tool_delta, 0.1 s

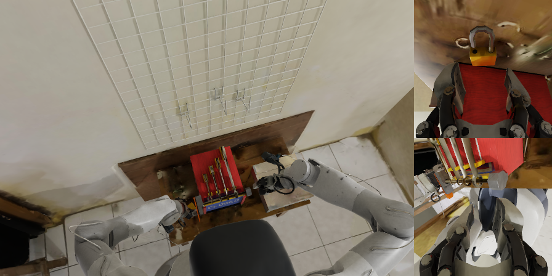R 195 1227 328, -59 80 2, 80 60 -5, 26. L -91 1436 290, 31 92 23, -60 0 80, 60. Camera 1481, -1 91 41, 100 1 0

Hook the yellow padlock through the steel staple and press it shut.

R500500500500500500499 L496499514500501499493
